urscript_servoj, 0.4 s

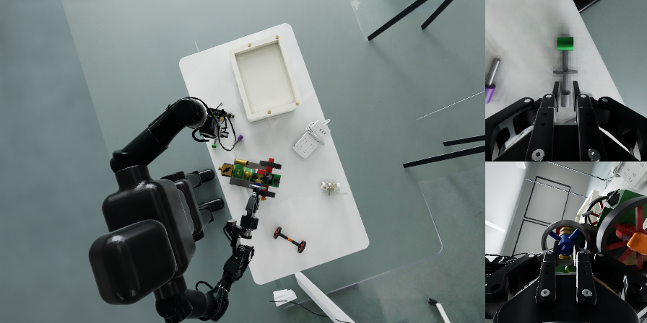R joints 16 -18 40 77 102 -12 -31, 367 -5 197, 52 86 1, 23 -13 -96, 24. L joints -90 22 67 -90 -39 0 9, 270 304 36, -1 0 -100, -86 52 1, 20. Camera 334 84 1414, 1 4 -100, 95 -32 0
servoj([0.2753, -0.3111, 0.6916, 1.3364, 1.7838, -0.2061, -0.5429]) # right
rq_move(185) # right
servoj([-1.5638, 0.3778, 1.1732, -1.5774, -0.6799, 0.0007, 0.1514]) # left
rq_move(197) # left

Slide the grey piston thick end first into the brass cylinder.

rq_move(196) # right
servoj([-1.6619, 0.3677, 1.2468, -1.6156, -0.4878, -0.0178, 0.1284]) # left
rq_move(194) # left
